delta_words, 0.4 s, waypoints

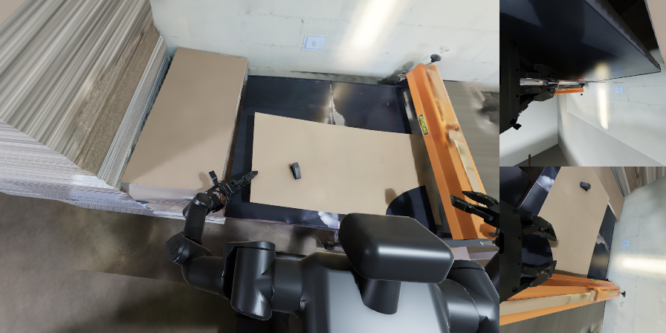R 810 795 260, -19 66 73, 97 0 25, 54. L 35 972 429, 81 7 58, 9 -100 -1, 5. Camera 1054, 0 90 43, 100 0 0

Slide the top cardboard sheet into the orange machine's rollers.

R right 0 tipaway 0 open 1 L right 3 down 21 away 3 tipnear 8 ccw 1 tipleft 8 open 25
